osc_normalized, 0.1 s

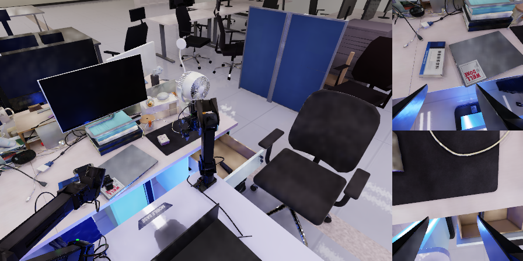R 260 -437 288, 17 -2 -99, -15 -99 -1, 86. L 216 165 367, 73 -11 -67, -16 -99 -1, 87. Camera -497 217 1124, 59 -52 -62, -67 -75 0

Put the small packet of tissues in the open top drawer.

[0.057, 0.055, 0.009, -0.006, -0.013, -0.004, -0.99, 0.000, 0.000, 0.000, 0.000, 0.000, 0.000, -0.99]
